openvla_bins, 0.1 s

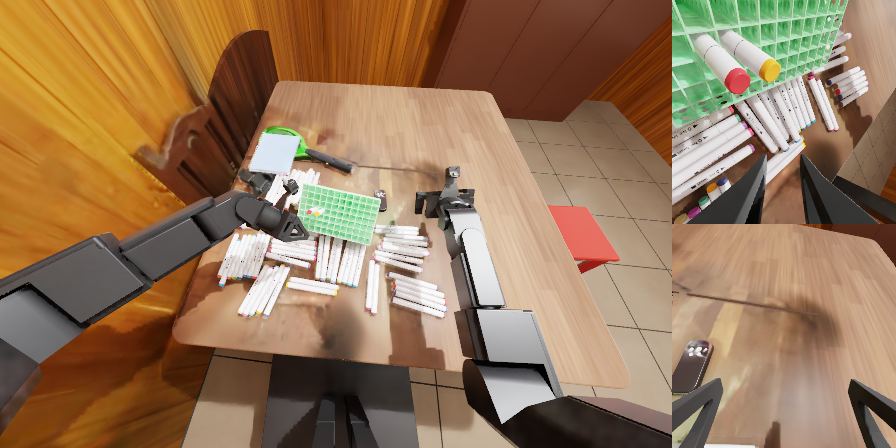R 300 -89 632, 11 -49 87, 99 -4 -15, 99. L -88 27 550, 63 38 67, 65 21 -73, 27. Base. Camera 646, 0 -50 -87

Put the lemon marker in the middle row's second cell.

128 128 128 128 128 128 253 127 135 128 137 137 138 69 128 128 128
